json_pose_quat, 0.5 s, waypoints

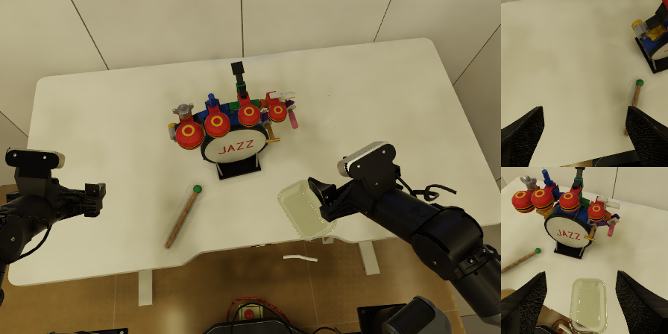R 238 -169 298, 69 40 -60, 48 -88 -4, 69. L 260 277 263, 61 -8 -79, -14 -99 -1, 80. Camera -7 -15 868, 43 -3 -90, -7 -100 -1
{"right": {"position": [0.238, -0.169, 0.298], "rotation": [0.129, -0.869, -0.210, -0.430], "gripper": 0.069}, "left": {"position": [0.260, 0.277, 0.263], "rotation": [0.019, 0.944, -0.069, 0.323], "gripper": 0.080}}

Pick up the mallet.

{"done": true}
